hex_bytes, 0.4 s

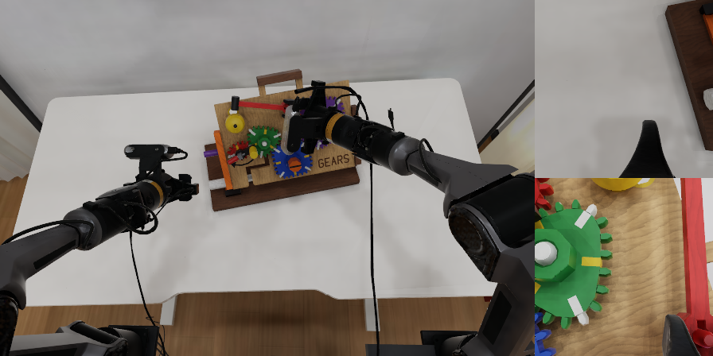R 8 645 452, -62 45 64, 15 -73 66, 23. L -245 705 318, 2 83 56, 100 0 -4, 57. Camera 873, -5 91 41, 100 6 0

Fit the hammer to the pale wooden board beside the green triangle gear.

7FD80B80185980D760FFF8008008008008008006BF
